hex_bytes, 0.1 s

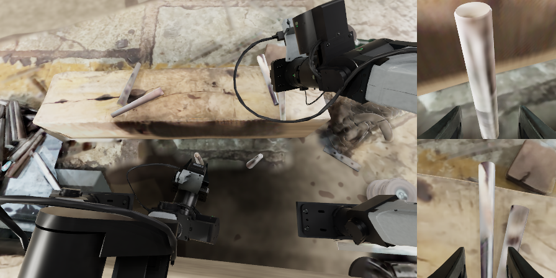R 168 446 295, -13 83 54, 98 1 22, 33. L -45 588 82, 25 41 88, 96 2 -28, 46. Camera 533, -2 96 27, 100 2 0

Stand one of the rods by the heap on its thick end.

800800800800800800AAF80880078D7FD7F77FB883
